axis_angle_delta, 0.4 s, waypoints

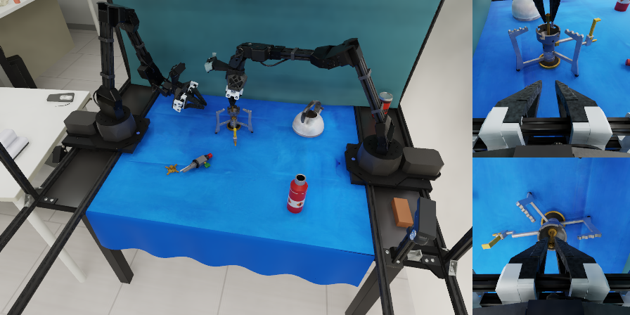R 149 59 120, -6 20 -98, 100 4 -5, 9. L 171 182 79, -17 -94 -31, -98 18 -1, 18. Camera -819 -128 792, 70 13 -70, 17 -99 -1

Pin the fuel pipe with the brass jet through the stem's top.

right position: -0.1 -0.3 0.0; rotation: -0.73 0.57 0.38 0.3; gripper: 0.0
left position: 0.1 0.0 0.1; gripper: 1.9
